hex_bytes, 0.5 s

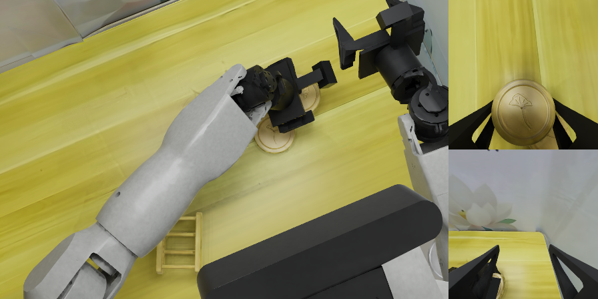R 221 993 394, -36 34 87, 92 -2 39, 89. L 141 1219 316, 48 86 15, 31 0 -95, 79. Camera 1249, 0 98 17, 100 0 0

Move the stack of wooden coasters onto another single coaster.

8008008008008008000217F48068178008008003D6
